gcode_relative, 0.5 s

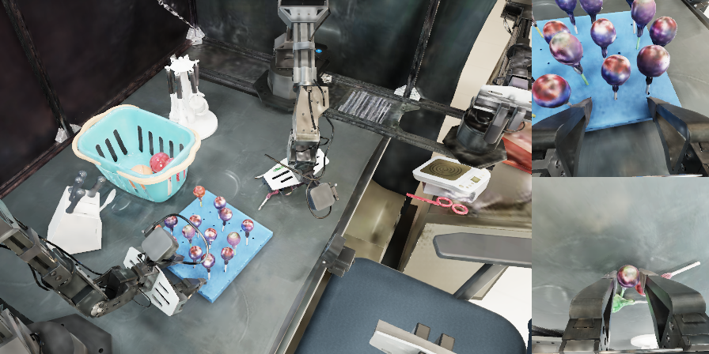R -168 -103 18, 18 -15 -97, 50 86 -4, 24. L -90 189 24, -25 -79 -57, -95 31 -2, 63. Camera -426 516 782, 31 -60 -73, -89 -46 1

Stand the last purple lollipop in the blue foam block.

T1 G91 G1 X-14.2 Y16.9 Z25.5 A2.9 B1.8 C-0.4 S0.0
T2 G91 G1 X-0.1 Y-0.2 Z0.2 A0.0 B0.0 C-0.1 S62.8
